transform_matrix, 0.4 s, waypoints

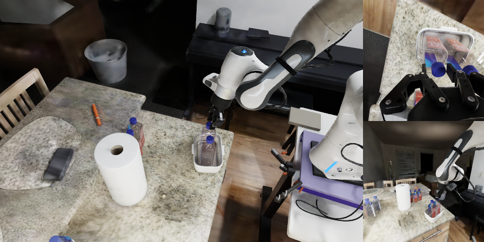R 493 26 182, 19 8 -98, -35 94 1, 46. Camera 430 726 958, 18 -65 -74, -96 -27 1
matrix: -0.915 -0.355 0.190 0.493 -0.346 0.935 0.079 0.026 -0.206 0.007 -0.979 0.182; gripper: 0.046

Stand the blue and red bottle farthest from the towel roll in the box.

matrix: -0.916 -0.354 0.189 0.481 -0.346 0.935 0.078 0.024 -0.204 0.006 -0.979 0.220; gripper: 0.060
